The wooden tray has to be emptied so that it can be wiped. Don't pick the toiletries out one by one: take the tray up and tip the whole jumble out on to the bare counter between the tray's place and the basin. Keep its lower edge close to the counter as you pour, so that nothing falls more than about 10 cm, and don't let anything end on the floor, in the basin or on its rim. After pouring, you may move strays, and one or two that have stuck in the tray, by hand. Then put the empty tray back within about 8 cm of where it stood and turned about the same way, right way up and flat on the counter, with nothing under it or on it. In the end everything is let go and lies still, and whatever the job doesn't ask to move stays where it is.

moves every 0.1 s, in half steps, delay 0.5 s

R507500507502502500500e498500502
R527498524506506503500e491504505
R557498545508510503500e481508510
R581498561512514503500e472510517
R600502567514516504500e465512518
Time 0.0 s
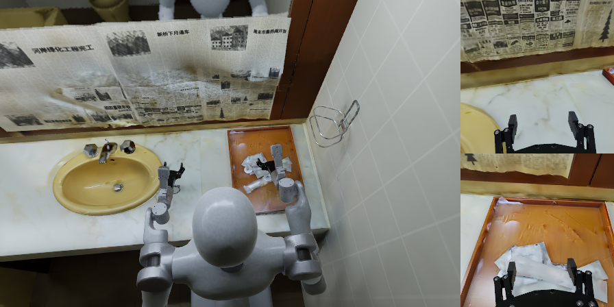C562 R543797399481555581597499523071e581792276 L433797390504524597600500496071e430792247

R611518560512516503500e459512521
R613532549508514503500e455512523
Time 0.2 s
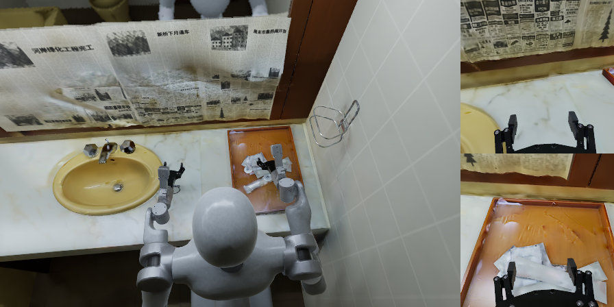C562 R545796401482553583598499522071e580792276 L433797390504524597600500496071e430792247

R603550533504510502500e455510523
R590562519500506502500e457508523
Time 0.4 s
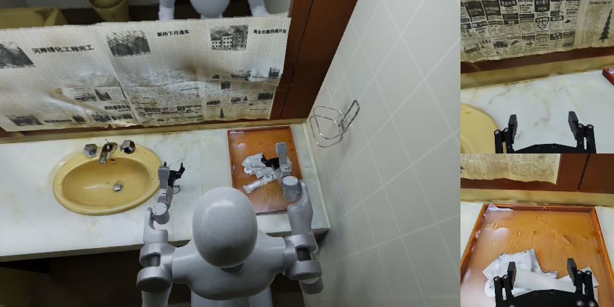C562 R553796407485550585598499518071e578793277 L433797390504524597600500496071e430792247

R570572505494502501500e461506521
R549570496492500503500e465504518
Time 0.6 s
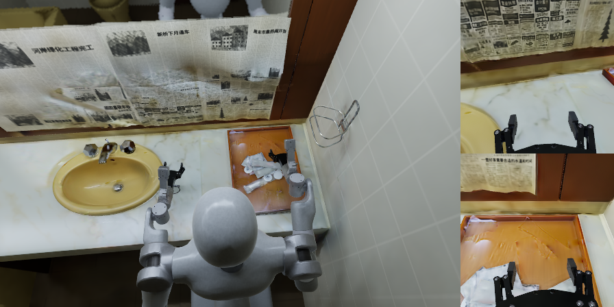C562 R565797413489546588599499513071e574794279 L433797390504524597600500496071e430792247

R529558492494500503500e472502513
R515538494e483502508
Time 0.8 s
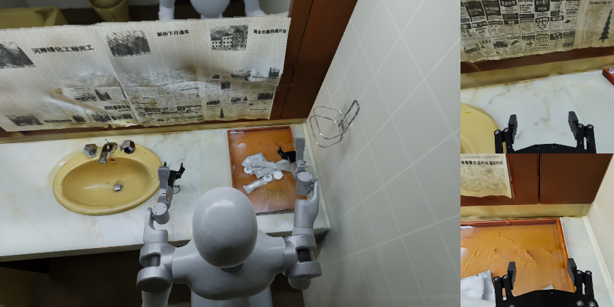C562 R576802417492544589600498510071e570795281 L433797390504524597600500496071e430792247

R504516499e491500505
hold
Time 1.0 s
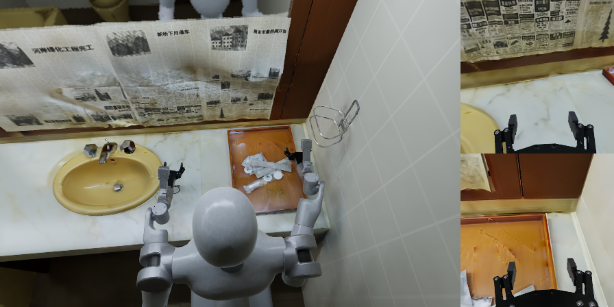C562 R583809417493546589600498509071e566796283 L433797390504524597600500496071e430792247

hold
hold
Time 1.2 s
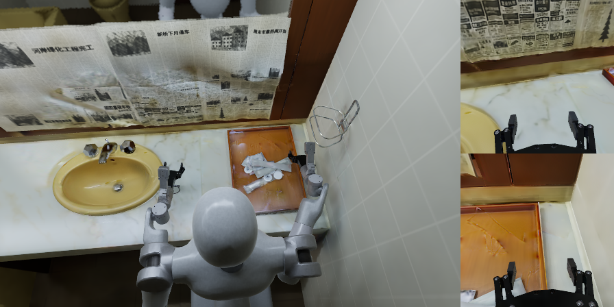C562 R587816416492548587600499509071e563796284 L433797390504524597600500496071e430792247

hold
R498516500500498502460
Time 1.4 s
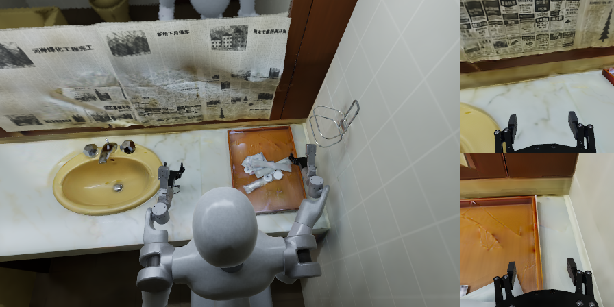C562 R587818416492548587600499509071e562796285 L433797390504524597600500496071e430792247

R496530499498498502460
R496534499498500502469
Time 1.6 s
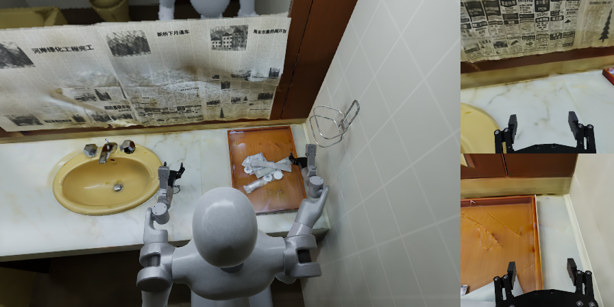C562 R587818416492548587600499509071e562796285 L433797390504524597600500496071e430792247

R498528500500500500488e515498490
R496522499e522498489
R502522496498498498492
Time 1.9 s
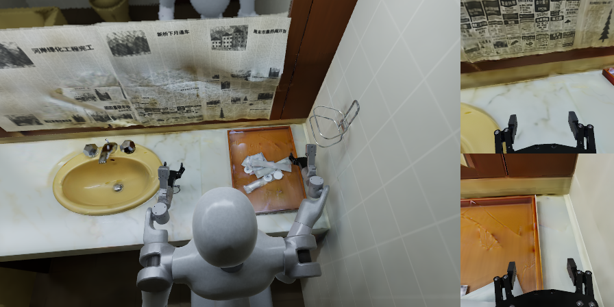C562 R587818416491548587600500510060e562796285 L433797390504524597600500496071e430792247

R501518496498498500492
R500518498498500500495
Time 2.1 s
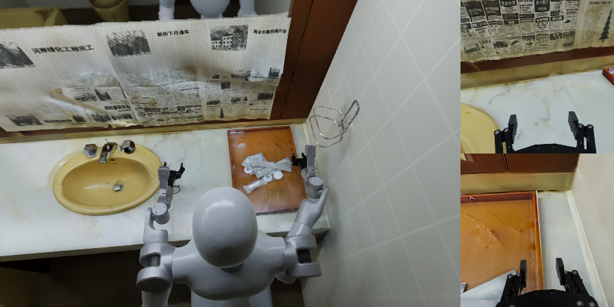C562 R587822416491549587600500510032e562796285 L433797390504524597600500496071e430792247

R500518498
R500516498
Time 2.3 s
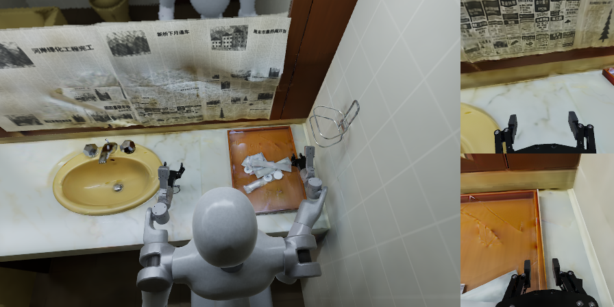C562 R587824417491548587600501510029e563796284 L433797390504524597600500496071e430792247

R500510498500500500478e515498494
R500506498500500500478e515498494
